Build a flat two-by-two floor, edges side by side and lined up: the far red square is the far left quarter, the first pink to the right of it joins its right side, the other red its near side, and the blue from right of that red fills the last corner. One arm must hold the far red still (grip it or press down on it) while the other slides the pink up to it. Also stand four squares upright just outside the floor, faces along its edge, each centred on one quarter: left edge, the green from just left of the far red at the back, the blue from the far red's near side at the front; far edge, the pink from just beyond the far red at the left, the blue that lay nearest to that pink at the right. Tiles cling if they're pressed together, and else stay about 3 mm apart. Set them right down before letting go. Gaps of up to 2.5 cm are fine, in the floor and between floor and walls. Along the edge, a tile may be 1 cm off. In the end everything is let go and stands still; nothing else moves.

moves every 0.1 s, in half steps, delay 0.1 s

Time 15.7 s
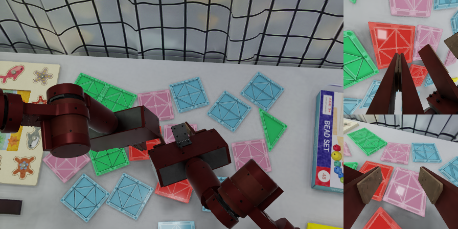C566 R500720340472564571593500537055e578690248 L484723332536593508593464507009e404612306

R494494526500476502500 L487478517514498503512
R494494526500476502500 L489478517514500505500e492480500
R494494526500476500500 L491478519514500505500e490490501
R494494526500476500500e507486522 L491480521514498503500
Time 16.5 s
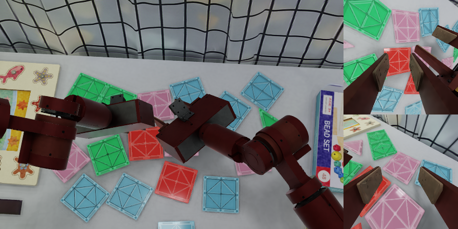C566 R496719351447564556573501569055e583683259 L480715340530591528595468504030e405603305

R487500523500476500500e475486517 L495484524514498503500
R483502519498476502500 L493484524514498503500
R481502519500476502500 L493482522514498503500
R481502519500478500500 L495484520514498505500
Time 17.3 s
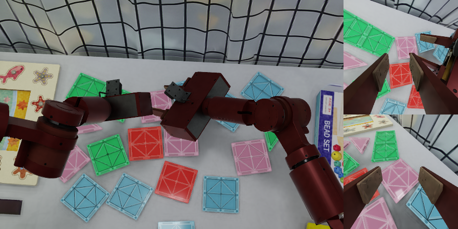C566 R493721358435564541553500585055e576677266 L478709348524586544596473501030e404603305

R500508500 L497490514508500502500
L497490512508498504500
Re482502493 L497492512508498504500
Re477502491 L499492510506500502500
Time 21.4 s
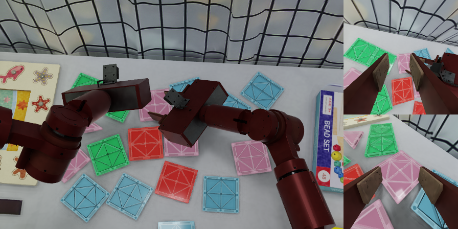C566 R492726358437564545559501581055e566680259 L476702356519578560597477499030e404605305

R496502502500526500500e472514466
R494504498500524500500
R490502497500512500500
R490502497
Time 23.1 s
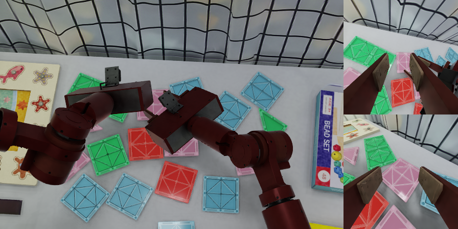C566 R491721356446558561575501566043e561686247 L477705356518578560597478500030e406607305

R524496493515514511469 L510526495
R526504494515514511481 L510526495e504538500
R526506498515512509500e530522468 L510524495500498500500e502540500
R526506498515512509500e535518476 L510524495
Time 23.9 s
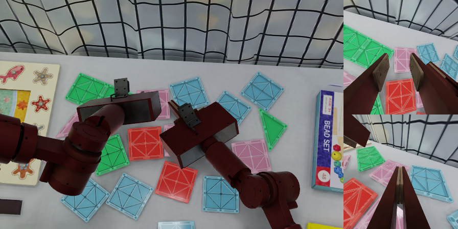C566 R499721355450541577584501554000e568693235 L480714355516578561597478503030e409617305

R500508502 L508516498e502528498
L506516498500498500500e498530498
L504514496
L504512498
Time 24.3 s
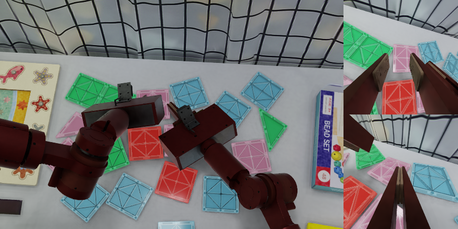C566 R499723355450541576584501554000e568693235 L481717355515578561597478504030e410622304

L502510498
L502510498
Re510500505 L502510500500498500500
Re510500505 L502508500
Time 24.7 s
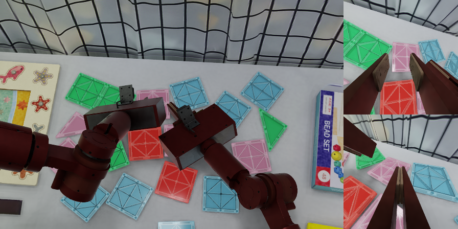C566 R498723355450541576584501554000e569693236 L482719354515578561597478504030e411624304

L502508498
L502508498e496518498
L502504498e494518498
L500504500
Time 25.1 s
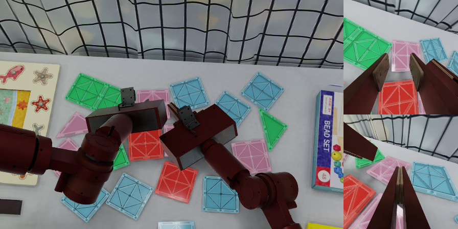C566 R499724355450541576584501554000e570693236 L482721354515578561597478505030e411626303

L500506500
L500506500
L500504500
L500504500
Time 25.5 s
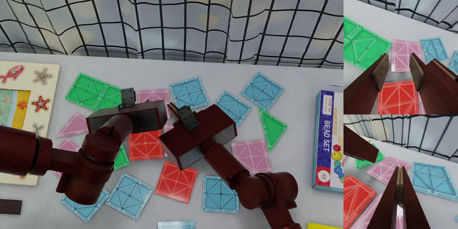C566 R499724355450541576584501554000e570693236 L482721354515578561597478505030e411628303

L500506500
L500506500
L500506498
L500504498
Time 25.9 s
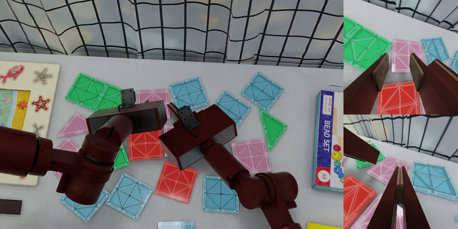C566 R499724355450541576584501554000e570693236 L482722354515578561597478505030e411629303

L500504500
L500504500
L502506500
hold
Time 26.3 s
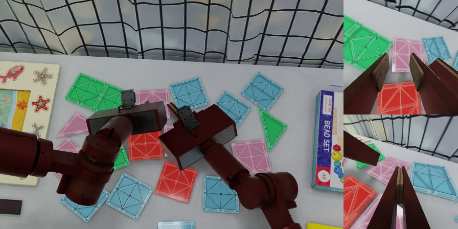C566 R499724355450541576584501554000e570693236 L482723354515578561597478505030e411629303

hold
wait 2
R508494502496504498500 L496490500
R516490505492510494500 L492480500
R519488509490512495540 L490474501
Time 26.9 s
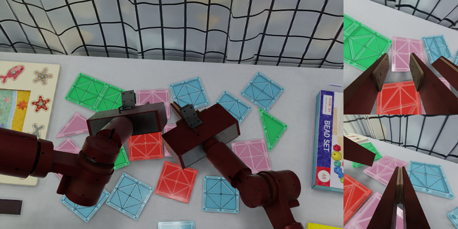C566 R501723356453543577585501552000e568693236 L482723354515578561597478505030e411629303

R516488507488512495540 L490474501
R518488507488512495535 L490476503
R518488507490512495515e487490513 L490476503
R519490509490512495500e495492520 L492476502
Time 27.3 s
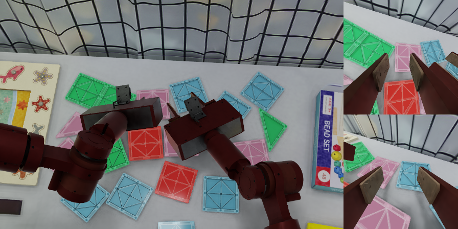C566 R504721357461552576590502544053e560690235 L480718354515578561597478505030e408625304

R519492513490510493500 L492476500
R510496507494506496500 L494486500
R508500508494506498500 L494486502
R513504509492508496500e507494524 L494484500
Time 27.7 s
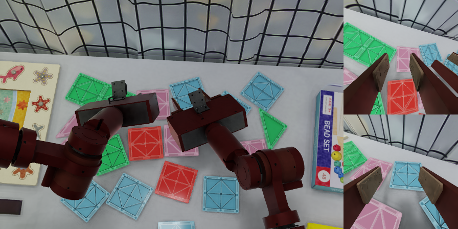C566 R508719359468558575593501538055e559689239 L478714354515578561597478505030e406621305

R511500509494506496500e513494525 L494484500e502474502
R511500509496504494500 L494486500e504474502
R511504509494506496500 L494486502
R509504510494506496500 L496488500
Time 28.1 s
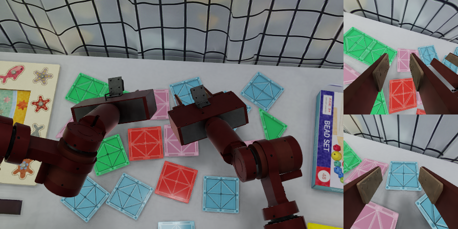C566 R510719361473562574594501533055e559687242 L477711355515578561597478505030e406617305

R506502508496506498500 L498490500
R502504504e517500515 L498490500
R500508500e523504513 L496490500
R502510500 L496492500
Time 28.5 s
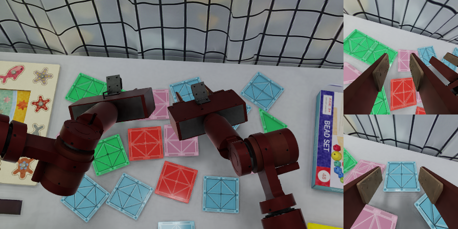C566 R510720362476564573595501530055e559686245 L476709355515578561597478505030e405615306

R502508500 L496494502e504482500
R500508500 L498494500e506480500
R500508500 L498492500
R500506500 L498494500
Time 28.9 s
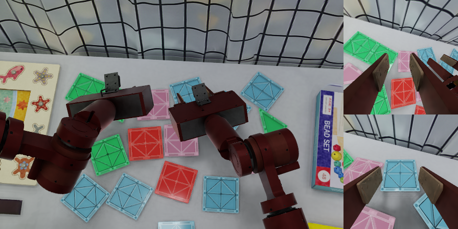C566 R511722362476564573595501530055e561686245 L476707355515578561597478505030e405612306

Re515500509
Re517500511 L498496500
L498496500
L498496500
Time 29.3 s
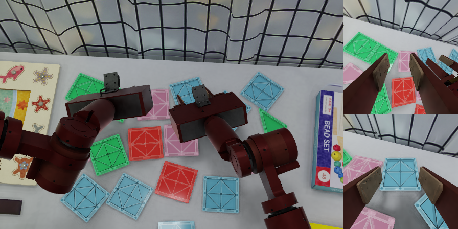C566 R511723362476564573595501530055e563687246 L476706355515578561597478505030e405611306

L500496500
L498494500
L498494500
L498494500
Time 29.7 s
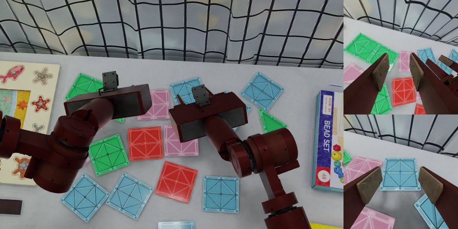C566 R511723362476564573595501530055e563687246 L475706355515578561597478505030e405610306

L498496500
L498496500e506486498
Re510500507 L498496500e506486498
Re510500507 L500496500
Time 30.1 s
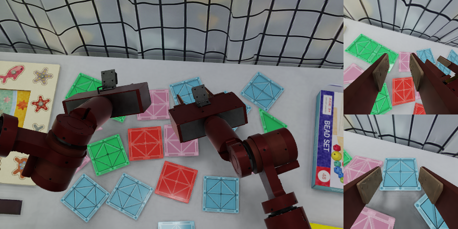C566 R511723362476564573595501530055e563687246 L475704355515578561597477505030e405609306

hold
hold
hold
hold
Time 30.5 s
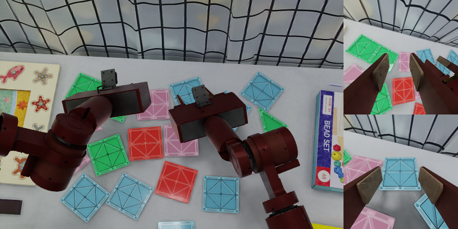C566 R511723362476564573595501530055e564687247 L475704355515578561597478505030e405608306

R500506500
R498514500
R498512500
R500510500
R500508500
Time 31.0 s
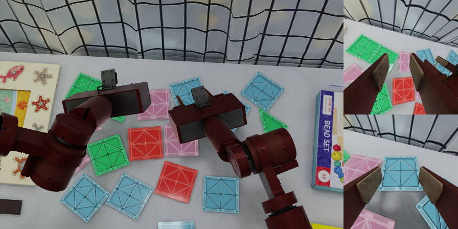C566 R510724362476564573595501530055e564687247 L475704355515578561597478505030e405608306

R500508500
R500508500
R500510500
R502506498
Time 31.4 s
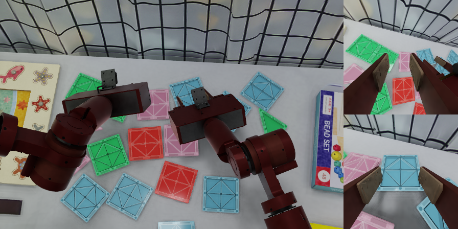C566 R511726362476564573595501530055e564687247 L475704355515578561597478505030e405608306

R506502498
R510500499500492500500
R512500499500484500500
R514502501498476500500
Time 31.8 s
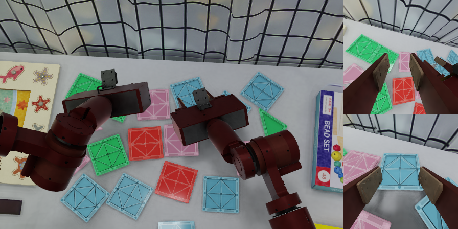C566 R511726362473563573594501534055e567687247 L475704355515578561597478505030e405608306

R512502503498472500500
R512502505500472500500
R510500505500472500500
R510502505500472500500
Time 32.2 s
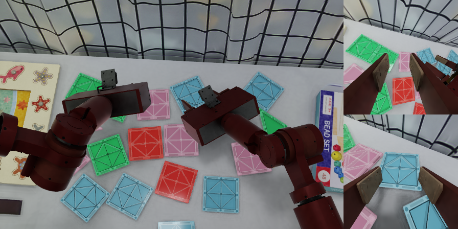C566 R513726363458563565585501553055e577687252 L475704355515578561597478505030e405608306

R508500506500472500500
R506500508498472500500
R509502510498470500500
R507500510500470500500e496476532
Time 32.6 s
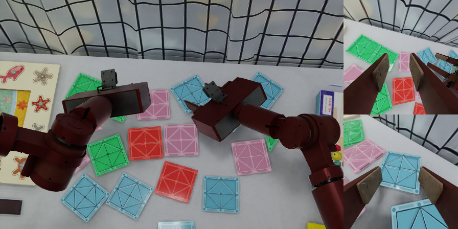C566 R514726364445563554571500571055e582683258 L475704355515578561597478505030e405608306

R507500510500472500500e486472533
R502500508498474500500
R500498508498474500500
R500498508500482502500
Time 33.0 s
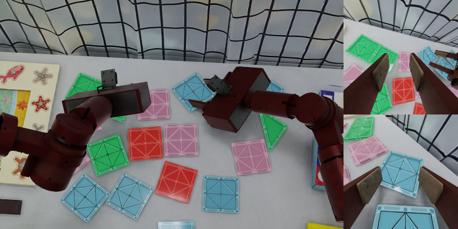C566 R515726366435564542554500584055e581677265 L475704355515578561597478505030e405608306

R502490504
R502486500
R502482500
R500476500
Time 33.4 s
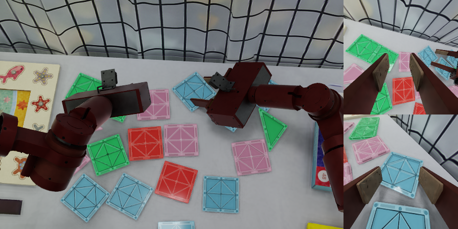C566 R515725366433563538550501587055e581674269 L475704355515578561597478505030e405608306

R500486500e492500496
Re488500497
hold
hold
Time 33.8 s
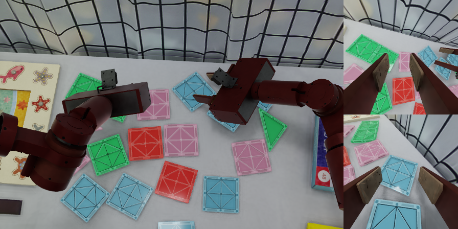C566 R517722367433564539550500587055e581675268 L475704355515578561597478505030e405608306

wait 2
R500502500500512500500
R498506498500524500500
R496508496500526498500
R496508496500524498500
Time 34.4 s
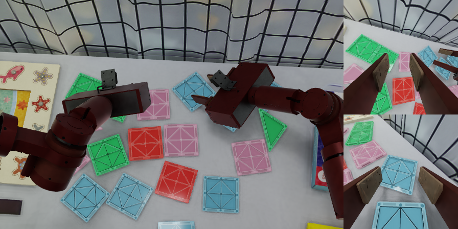C566 R517723367438564545560501580055e580678264 L475704355515578561597478505030e405608306

R496508496500526500500
R496508496500526500500e472524462
R498510496500514500500e473514476
R498510498
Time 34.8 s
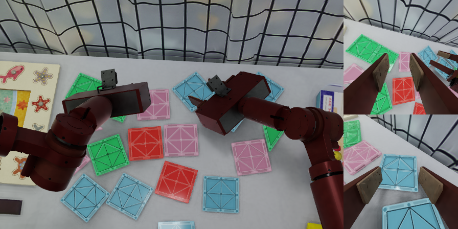C566 R515725366447564555573501569055e577683258 L475704355515578561597478505030e405608306

R500510500
R500508500
R500508500
R500510500
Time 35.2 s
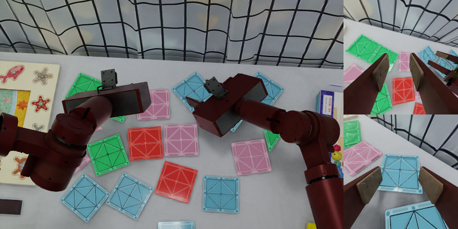C566 R515726366447564556573501568055e575683257 L475704355515578561597478505030e405608306

R500506500500494500500
R500500500500488500500e493490510
R500500502500480500500e495482522
R502500502498476500500
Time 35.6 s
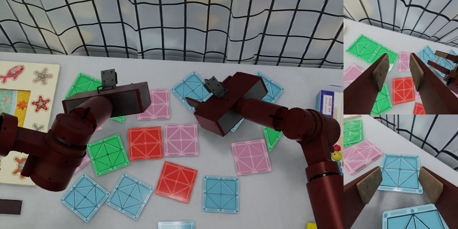C566 R514726366443563553568500573055e575682259 L475704355515578561597478505030e405608306

R504498504498474500500
R502500504500472500500
R502500504500472500500
R502500504498474502500
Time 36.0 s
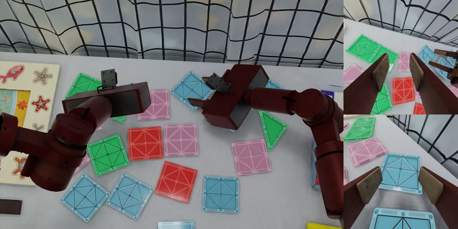C566 R514726367434563540552500585055e576675266 L475704355515578561597478505030e405608306

R502490504500486500500
R496484498
R498480500
R500476500
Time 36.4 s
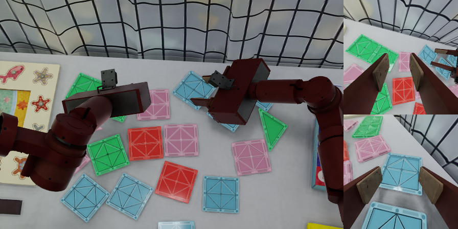C566 R515725367431564534544501590055e574669271 L475704355515578561597478505030e405608306

R500486500
hold
hold
hold
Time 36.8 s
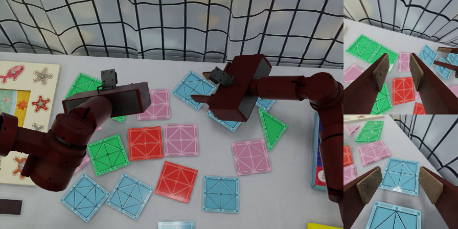C566 R515722367431564534544500590055e573670270 L475704355515578561597478505030e405608306

R492498494502506504500 L504510502
R481494491504510508500 L508518504
R479498487505512510460 L510524503
R477496487507514510460 L512524503
R477496487506514508468 L510524503
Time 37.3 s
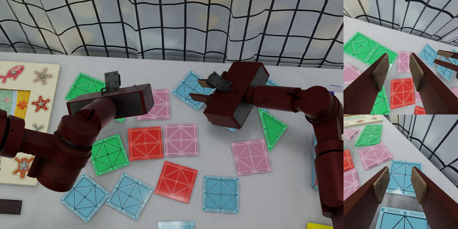C566 R513722365431560541551500586025e571676264 L476707355515578561597477505030e407611305

R475496487506512508481 L510524503
R475496487507512510500 L510524501
R477498487505512510500 L510524501
R487500491502508506500 L508514502e498528500
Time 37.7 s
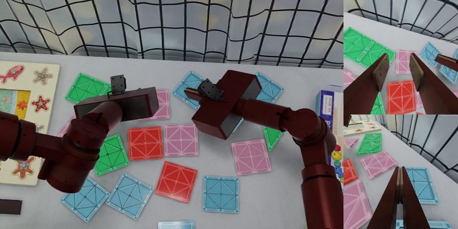C566 R508721363432553550559499581000e567682255 L479712356515578561597477505030e409615305

R488500493502508504500 L506514502e496528500
R485498491504510506500 L506518502
R485500489504508506500 L506516500
R489504491504506504500 L506514500
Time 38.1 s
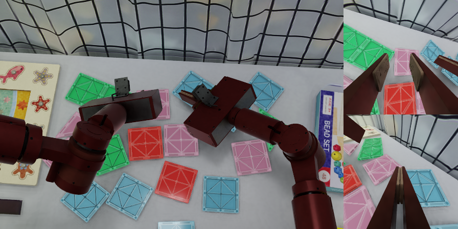C566 R505721361433549556564500577000e564685249 L480715357515578561597477505030e410620304

R489502491504506504500 L506514502
R487502491502506506500 L506512502
R490502493502506504500e505510484 L504510502e496522498
R492502494502506504500e509512485 L504510500e494522498
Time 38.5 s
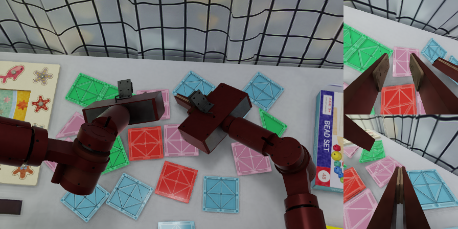C566 R502721359434545560567500574000e561687244 L481718357515578561597478505030e411623304

R494504492502504504500 L502512500
R496504494502504504500 L502510500
R494502494502504502500 L502508500
R494502494502504502500 L502508500
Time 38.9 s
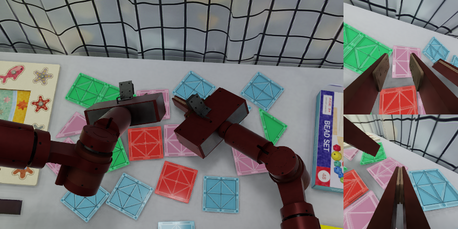C566 R501722358435542563570500571000e562688241 L482720357515578561597478505030e411626304

R496502494502504502500 L502508500
R498502498e514508497 L502504500
R498504500e520506503 L500504500e492512500
R500504500 L500506500e490514501
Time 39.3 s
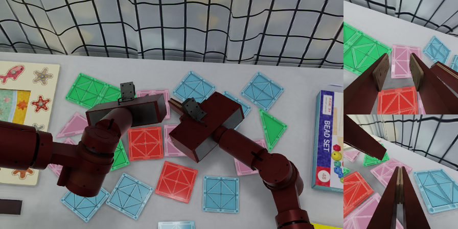C566 R499722357436541565571501570000e561689239 L482721357515578561597478505030e411627303

R500504500 L500506498
R500504500 L500504498
R500506500 L500504500
R500506500 L500506500
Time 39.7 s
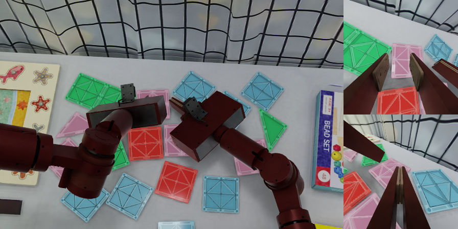C566 R500722357436541565572500570000e563689240 L482722357515578561597478505030e411629303

R500504500e516504503 L500506500
R500504500e518504505 L500506500
R502506502 L500504500
R502504502 L500504500
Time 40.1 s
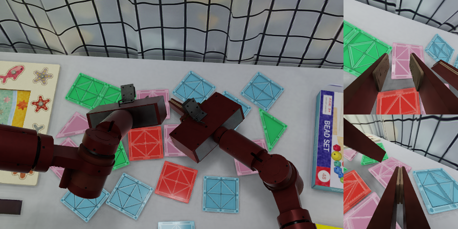C566 R499723357436540565571500570000e565690240 L482723357515578561597478505030e411630303

R502504500 L500506500
R500504500 L500506500
hold
hold
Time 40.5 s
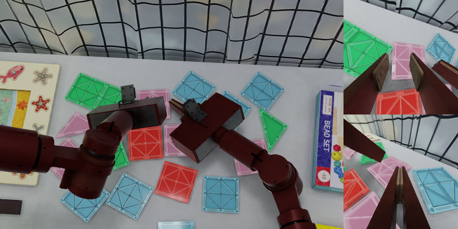C566 R499724357436540565571500570000e565690240 L482724357515578561597478505030e411631303

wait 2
R500502504 L500500502
R498502506500498500500 L498502506
R498506504 L498508506
R500512502 L500514502
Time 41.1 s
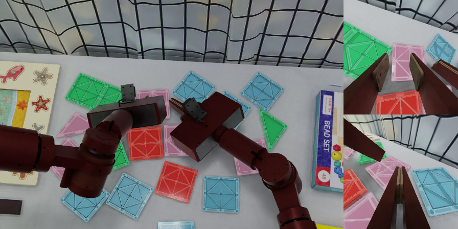C566 R499724358436540565571500570000e565689241 L482724358515578561597477505030e411631303

R500512500 L502514500
R500508500 L500510500
R500504500 L500508500e492514498
R500504500e512502505 L500506498e492514498
